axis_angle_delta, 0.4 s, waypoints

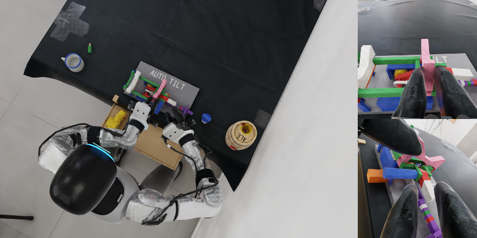R 296 -39 87, 53 82 -21, 79 -38 48, 19. L 304 33 102, 96 3 -28, 3 -100 1, 12. Camera 101 -177 1220, 16 9 -98, 49 -87 0

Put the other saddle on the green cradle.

right position: 0.0 0.0 0.0; gripper: 2.0
left position: -0.1 0.4 0.1; rotation: 0.77 0.59 0.26 0.7; gripper: 0.0
